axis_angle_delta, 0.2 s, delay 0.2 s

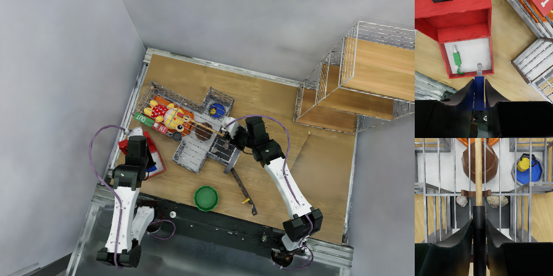R 379 42 159, 16 71 -68, 97 -23 -1, 18. L 216 354 173, 40 23 -89, 49 -87 0, 14. Camera 172 93 1117, 19 4 -98, 23 -97 0

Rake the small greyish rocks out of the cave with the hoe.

right position: -0.4 -0.1 -0.3; rotation: -0.89 0.45 0.00 0.8; gripper: 0.0
left position: 1.1 -3.1 3.4; rotation: 0.00 0.05 -1.00 19.1; gripper: 0.0
